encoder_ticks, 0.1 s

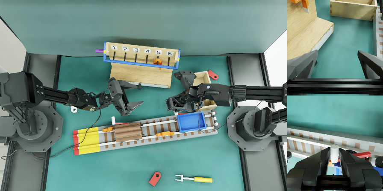R joints -15 -6 38 9 39 60, 68 -129 99, -3 30 -95, 13 -95 -30, 12. L joints 16 11 50 -6 -41 1, 133 34 101, 31 -89 -34, -94 -34 5, 69. Camera -198 26 1035, 33 -2 -94, -1 -100 1
1880,1984,2478,2153,2487,2728,12,2232,2173,2618,1979,1581,2058,69

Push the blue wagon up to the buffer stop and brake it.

1870,1962,2503,2140,2519,2729,0,2232,2173,2618,1979,1581,2058,69
